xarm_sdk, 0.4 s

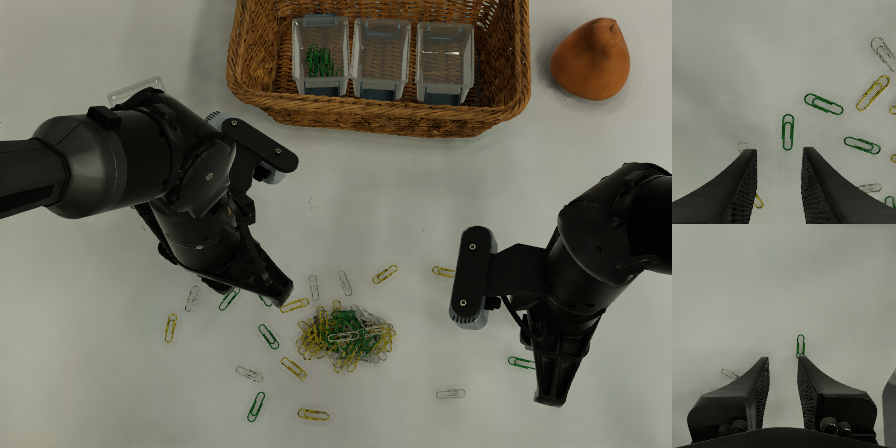R 200 -178 53, -1 -1 -100, -97 25 0, 22. L 260 107 57, 1 1 -100, -60 -80 -1, 23. Camera -8 -1 724, 43 0 -91, -2 -100 -1
right.set_servo_cartesian([200.4, -177.7, 52.9, 179.8, -0.5, -104.8])
right.set_gripper_position(189)
left.set_servo_cartesian([260.2, 106.8, 56.7, -179.3, -0.2, -37.0])
left.set_gripper_position(195)

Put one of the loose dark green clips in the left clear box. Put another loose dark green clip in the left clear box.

right.set_servo_cartesian([200.2, -177.4, 53.0, 179.8, -0.4, -104.9])
right.set_gripper_position(194)
left.set_servo_cartesian([254.9, 105.3, 49.8, -179.7, 0.4, -36.9])
left.set_gripper_position(199)
